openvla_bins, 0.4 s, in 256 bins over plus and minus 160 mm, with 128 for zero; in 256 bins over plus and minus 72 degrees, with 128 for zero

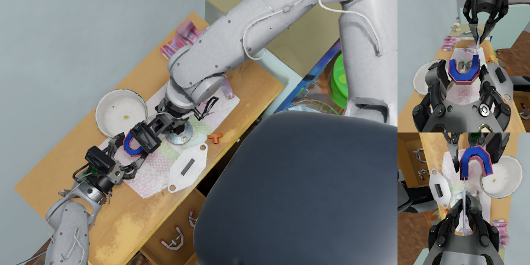R -94 -7 827, -36 46 81, -67 -73 12, 6. L -172 34 844, 59 -75 28, 80 59 -11, 70. Camera 1087, 0 -20 -98

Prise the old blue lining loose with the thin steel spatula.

136 122 128 128 128 128 0 128 128 128 128 128 128 61
